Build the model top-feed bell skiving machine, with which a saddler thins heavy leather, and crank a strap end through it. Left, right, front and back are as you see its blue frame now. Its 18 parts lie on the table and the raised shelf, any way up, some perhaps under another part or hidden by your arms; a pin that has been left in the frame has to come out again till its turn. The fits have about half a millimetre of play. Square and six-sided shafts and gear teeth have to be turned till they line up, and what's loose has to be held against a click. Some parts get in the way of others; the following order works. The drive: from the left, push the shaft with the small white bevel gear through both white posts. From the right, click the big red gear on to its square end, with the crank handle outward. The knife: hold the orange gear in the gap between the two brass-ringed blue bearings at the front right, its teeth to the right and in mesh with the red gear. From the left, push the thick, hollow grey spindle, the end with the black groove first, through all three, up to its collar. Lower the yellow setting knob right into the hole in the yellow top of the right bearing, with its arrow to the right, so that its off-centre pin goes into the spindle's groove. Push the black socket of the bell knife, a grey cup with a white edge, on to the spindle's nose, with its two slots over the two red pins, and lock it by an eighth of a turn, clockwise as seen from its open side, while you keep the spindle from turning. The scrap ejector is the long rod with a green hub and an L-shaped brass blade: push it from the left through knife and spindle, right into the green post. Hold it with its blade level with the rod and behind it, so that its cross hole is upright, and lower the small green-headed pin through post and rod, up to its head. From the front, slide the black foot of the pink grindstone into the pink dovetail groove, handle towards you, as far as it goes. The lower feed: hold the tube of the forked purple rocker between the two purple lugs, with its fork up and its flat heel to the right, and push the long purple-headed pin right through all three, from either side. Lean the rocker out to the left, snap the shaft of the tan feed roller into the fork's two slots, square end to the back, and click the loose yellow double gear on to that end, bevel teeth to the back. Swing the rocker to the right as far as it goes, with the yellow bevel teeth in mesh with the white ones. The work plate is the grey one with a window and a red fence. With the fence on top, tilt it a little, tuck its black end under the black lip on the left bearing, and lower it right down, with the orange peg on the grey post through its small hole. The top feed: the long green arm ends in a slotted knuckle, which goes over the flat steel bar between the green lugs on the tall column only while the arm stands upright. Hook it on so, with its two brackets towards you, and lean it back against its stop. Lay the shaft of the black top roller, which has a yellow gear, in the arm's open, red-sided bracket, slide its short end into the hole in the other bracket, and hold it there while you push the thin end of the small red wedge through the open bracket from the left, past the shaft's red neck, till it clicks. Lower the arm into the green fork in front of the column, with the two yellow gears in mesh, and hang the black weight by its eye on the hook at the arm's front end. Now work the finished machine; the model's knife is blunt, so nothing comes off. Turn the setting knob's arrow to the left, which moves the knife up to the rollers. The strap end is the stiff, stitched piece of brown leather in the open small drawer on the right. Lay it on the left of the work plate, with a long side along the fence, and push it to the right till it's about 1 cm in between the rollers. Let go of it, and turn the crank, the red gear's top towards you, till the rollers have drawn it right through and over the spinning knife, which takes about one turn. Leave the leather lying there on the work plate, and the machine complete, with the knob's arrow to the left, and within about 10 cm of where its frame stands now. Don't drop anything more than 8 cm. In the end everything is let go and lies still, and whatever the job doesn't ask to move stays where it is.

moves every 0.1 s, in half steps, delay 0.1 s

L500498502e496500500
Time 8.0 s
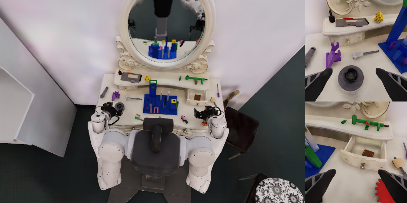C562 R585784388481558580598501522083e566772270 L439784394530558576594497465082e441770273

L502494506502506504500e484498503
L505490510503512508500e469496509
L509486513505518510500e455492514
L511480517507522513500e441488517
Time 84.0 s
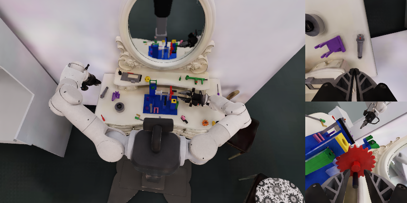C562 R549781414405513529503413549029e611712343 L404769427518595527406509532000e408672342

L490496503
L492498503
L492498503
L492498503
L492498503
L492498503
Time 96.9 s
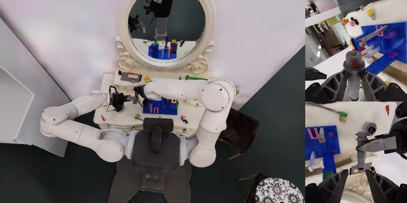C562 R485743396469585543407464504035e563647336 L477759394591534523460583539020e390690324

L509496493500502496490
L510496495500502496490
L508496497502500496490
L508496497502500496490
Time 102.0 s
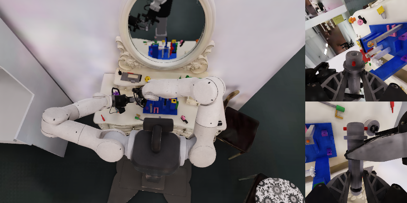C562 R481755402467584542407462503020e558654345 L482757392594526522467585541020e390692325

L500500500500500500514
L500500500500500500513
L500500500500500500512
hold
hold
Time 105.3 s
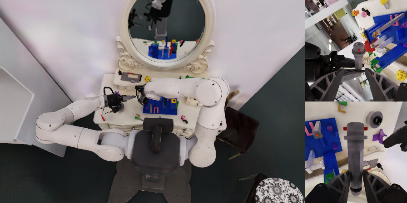C562 R488750405474584548408463514020e561651342 L474745391594516529471582550040e388689316

R554454522510524497490 L541454509519494482500
R531470513506514500490 L525476506511496489500
R525482508504510500490 L516492505509496493500
R525480510504512500490 L518490503509496493500
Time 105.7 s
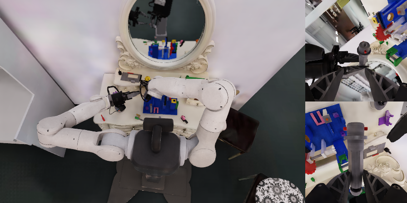C562 R498742409483581556411464526020e564647336 L481737394594500535477577559040e386699314

R525480510504512498490 L518490503509498493500
R525480512504510498490 L518490503509498493500
R521482510504510500490e512498495 L512492505505496494500
R523482510504510500490 L514496503505498494500
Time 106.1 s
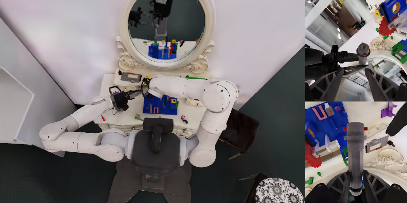C562 R503739411488580559412464531020e565646334 L484736395593495537479574563040e385710311

R521480508504510500490 L518498503509498493500e510596475
R523478510504510498490 L517496507509496491500
R523480510504510498490 L515500507509496491500
R523480510504512500490 L515502507509496493500
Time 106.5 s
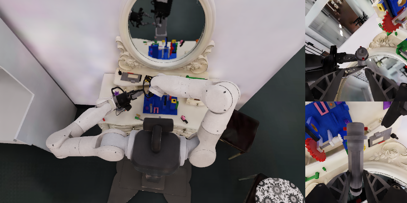C562 R507735413493579561414464537020e566645333 L488736395591487539482571568040e387727307

R523480510504512500490 L515502507507496493500
R521482510504510500490 L512500505507498493500
R515488507504506500490 L506500503
R512488505502504500490 L506500503504498498500
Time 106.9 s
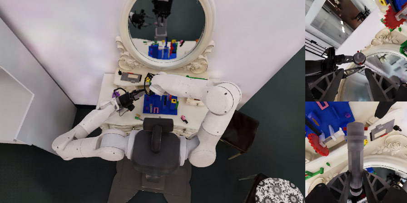C562 R511732414498577563417464541020e566645331 L490736397590482540483569571040e390735307

R514488505502506500490 L508500503506498498500
R515486507502508500490 L510502503506498496500
R514488505504506500490 L508502503506498496500
R512488505504506500490 L508502501
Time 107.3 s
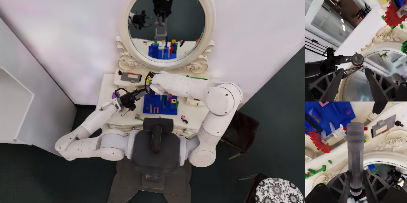C562 R513730415500577564418463544020e567644330 L492737397589478540483566573040e392739307

R512490505 L506500501504498496500
R510490505502504498490 L506500503
R510492505502504498490 L506502501504500498500
R508492503502504500490 L506500501
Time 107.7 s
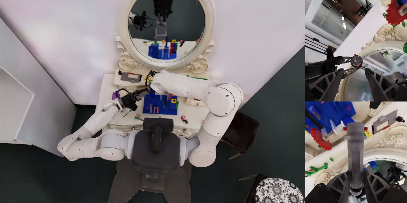C562 R515729416502576565419463546020e567644330 L493737398588476541484565574040e394742307

R510492503 L506502501504498498500
R510492503502504500490 L506502501
R510492503502506498490 L504502502502500498500
R508492503 L504500504504500498500
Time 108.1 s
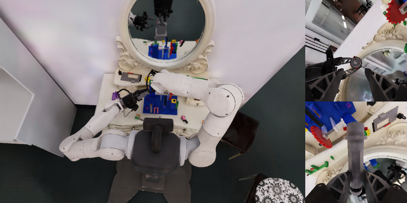C562 R517728416504576565420463548020e567644329 L494738398587474541484564575040e395744308

R508492503502504500490 L506500501
R508492503 L506500501504498496500
R508492503502504500490 L504500502
R510492503 L506502501
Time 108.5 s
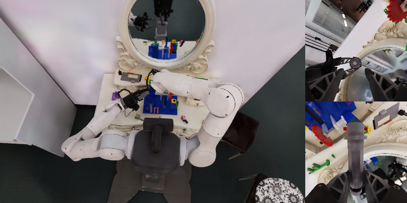C562 R518727417505575566421463549020e567643329 L495738398586471541485563576040e396746308

R508494503
R504496502
hold
hold
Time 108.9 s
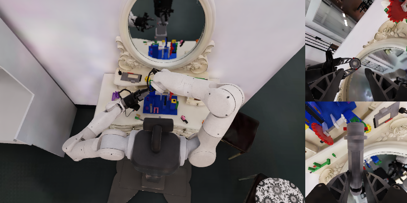C562 R519726417506575566421463549020e567643328 L496738398586471541485562577040e397747308

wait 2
L517492509498498500500
L534486517494496502500
L527484508
L523484506
L525488512496500502500
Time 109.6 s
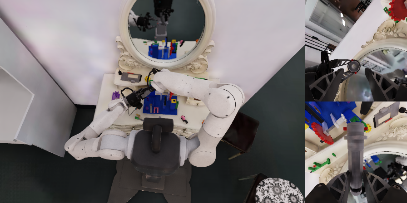C562 R519726417506575566421463549020e567643328 L501736402586473544482564575040e399750311

L525488510
L521488506
L518494504
L514494505
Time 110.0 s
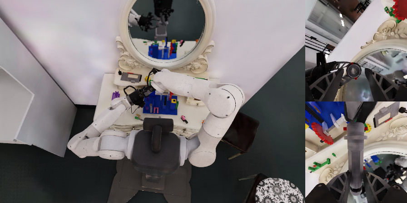C562 R519726417506575566421463549020e567643328 L505734403586474544482565574040e401752313

L508498503
L506498503
L506498505
L508496505
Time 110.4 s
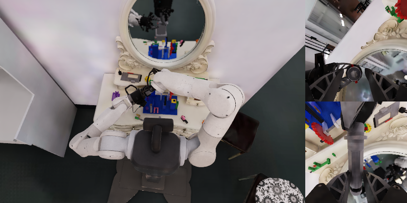C562 R519726417506575566421463549020e567643328 L507734404586474544482565574040e403753315

L508498503
L510498503
L506498503
hold
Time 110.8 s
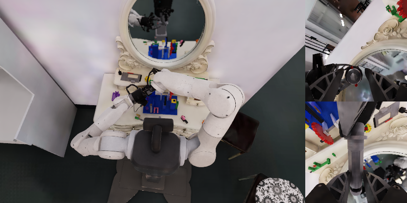C562 R519726417506575566421463549020e567643328 L508733405586474544482565574040e404754316

hold
L500500498500498500460
L500500498500498500460
L500502498500500500470
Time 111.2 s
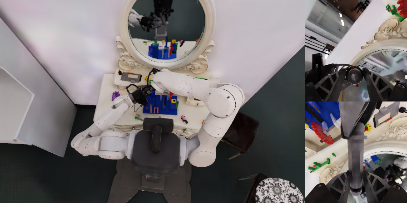C562 R519726417506575566421463549020e567643328 L508733405586474545481565574031e404755316

L500502500500500500470
L500500500500500500470
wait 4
R500500500500502500514
R500500500500502500514
R500500500500500500511
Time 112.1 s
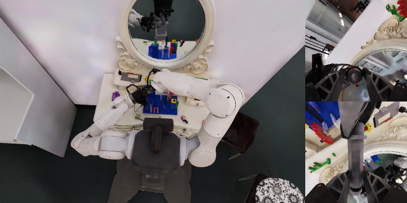C562 R519726417506575566422462550031e567643328 L508733405586474545481565574031e404755316

hold
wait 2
R499488486
R498472472
R492450456
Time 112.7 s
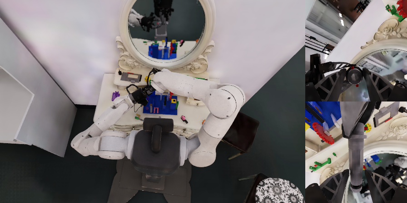C562 R519724416507575566422463550032e568642326 L508733405586474545481565574031e404755316

R492440447
R493458466
R497486490
hold
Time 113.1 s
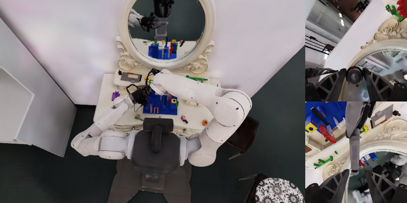C562 R518715408506574566422462549032e570640319 L508734405586474545481565574031e404755316

hold
R504504500498500500500e504502502
R516510503493500507500e525508506
R533520507487498515500e555518511
R549532510482498522500e579532514
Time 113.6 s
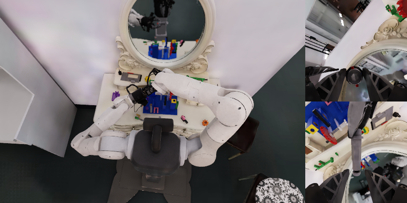C562 R520717409502578563423461550032e577643320 L508733405586474545481565574031e404755316

R561546505476496526500e597544514
R566562499473496532500e609560511
R567576486471496537500e615576505
R564590475469496541500e612588497
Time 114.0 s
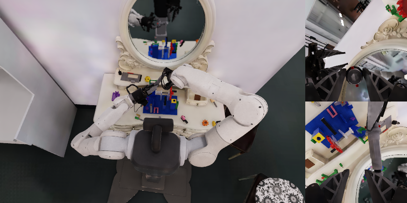C562 R533728408481586548430454555032e596654321 L508733405586474545481565574031e404755316

R555596463469494543500e603598487
R544596452471494543500e593602480
R532590447473496540500e578602473
R519578444477498538500e562594471
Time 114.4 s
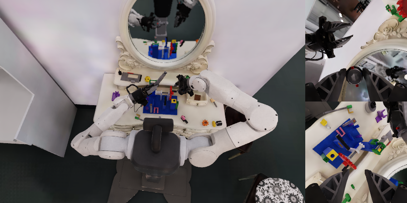C562 R542746400453583530442446561032e615672318 L508733405586474545481565574031e404755316

R510564449483498534500e546580468
R505548457486498525500e530560473
R502530474491498515500e517536485
R501512488e505514494
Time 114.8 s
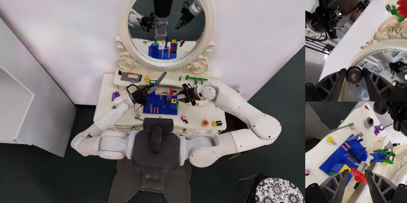C562 R543754392439576522451442566032e622685313 L508733405586474545481565574031e404755316

R500504496
hold
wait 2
R498504498498502502500e500502500
R489508493495504510500e504512500
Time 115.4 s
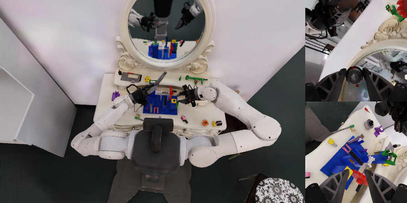C562 R543755391437575521452442566032e623688312 L508733405586474545481565574031e404755316

R477516486490506521500e508528497
R470524478485510531500e512544495
R466526475481514540500e513554489
R468526475476520546500e514560479
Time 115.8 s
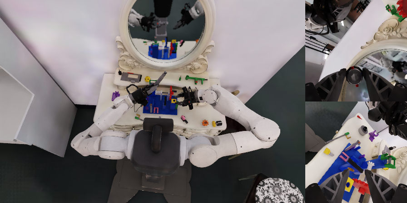C562 R538758388427565520467440573032e625693311 L508733405586474545481565574031e404755316

R476528476472528550500e513564469
R492530481470536551500e512564455
R511534483468544551500e507558441
R533538487468550549500e504550429
